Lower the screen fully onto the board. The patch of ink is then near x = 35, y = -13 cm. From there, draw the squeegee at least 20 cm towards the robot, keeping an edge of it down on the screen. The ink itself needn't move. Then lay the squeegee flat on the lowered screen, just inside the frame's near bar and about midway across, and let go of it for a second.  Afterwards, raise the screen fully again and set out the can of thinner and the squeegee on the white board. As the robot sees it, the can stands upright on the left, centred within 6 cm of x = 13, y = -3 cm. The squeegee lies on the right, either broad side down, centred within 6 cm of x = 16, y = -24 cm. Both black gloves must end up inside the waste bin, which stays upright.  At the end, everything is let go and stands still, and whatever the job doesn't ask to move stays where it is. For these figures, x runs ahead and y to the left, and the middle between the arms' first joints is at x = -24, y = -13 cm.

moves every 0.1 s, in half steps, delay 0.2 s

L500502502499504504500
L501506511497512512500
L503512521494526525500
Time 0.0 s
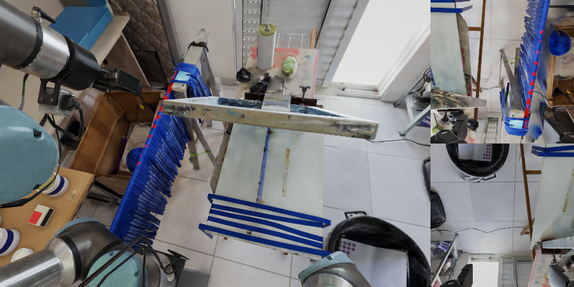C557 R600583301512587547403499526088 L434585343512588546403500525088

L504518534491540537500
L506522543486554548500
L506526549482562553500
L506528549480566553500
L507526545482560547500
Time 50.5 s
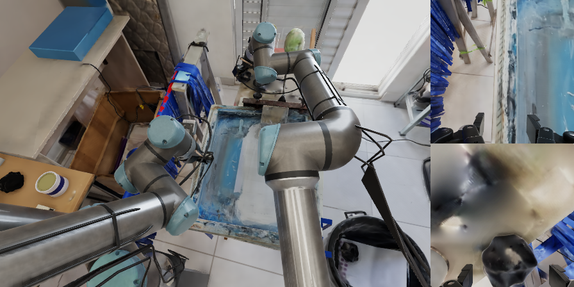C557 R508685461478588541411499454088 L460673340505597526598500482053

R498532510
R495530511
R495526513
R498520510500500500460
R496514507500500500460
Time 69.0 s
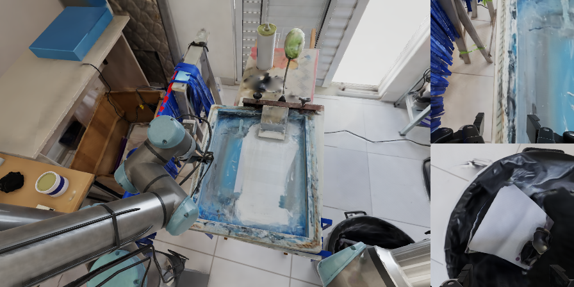C557 R644750267505600498401505484088 L460673340505597526598500482053

R407340468502500507500
R405364470502500507500
R406388472
R415412476
R429434480
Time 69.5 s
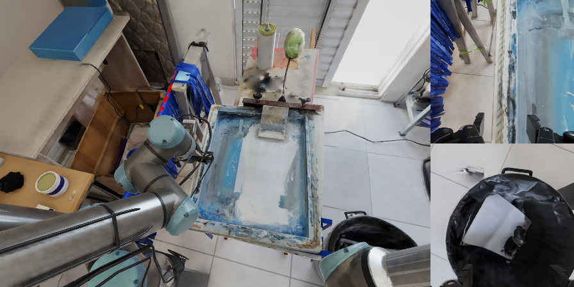C557 R633722262502600499401502484088 L460673340505597526598500482053

R446454486
R465472491
R481484495
R490492498
R494496499
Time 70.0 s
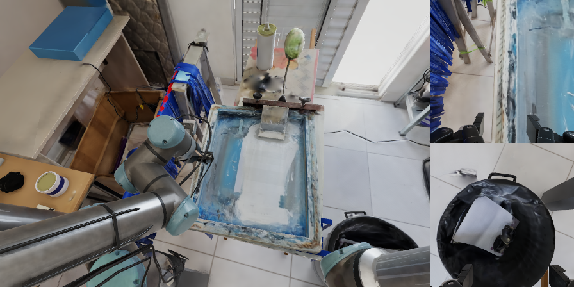C557 R623712259501600500401501484088 L460673340505597526598500482053

hold
hold
hold
hold
hold
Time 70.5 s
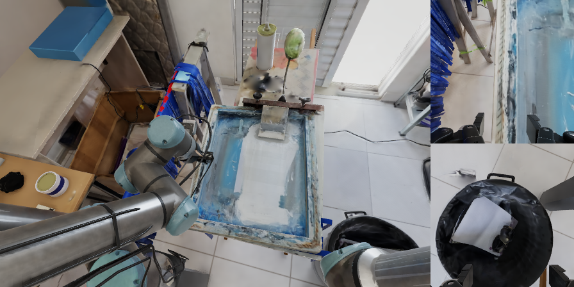C557 R622712259500600500401500484088 L460673340505597526598500482053

R499500504500498502500
R497500514495494503500
R493498529488488505500
R486494548480480505500
R477486566470472503500
R468476587463464501500
R455462606458458495500
R442446623455452489500
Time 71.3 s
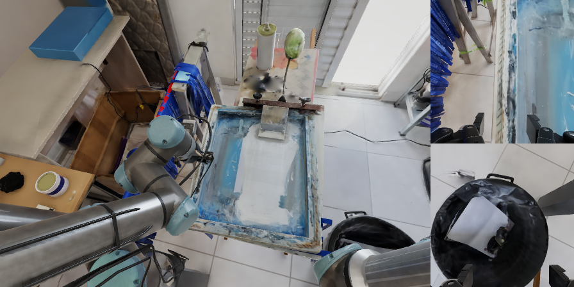C557 R620711264498600493403496477088 L460673340505597526598500482053

R428428637453448482500
R414412643454444476500
R399398646458442471500
R390388641463444466500
R384386632470446465500
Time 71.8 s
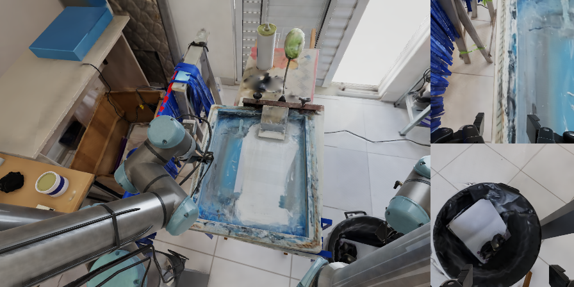C557 R611703282508595470411493455088 L460673340505597526598500482053

R386392616476452465500
R398404594483458471500
R421426569489468477500
R447450544494480484500
R468470527496488491500
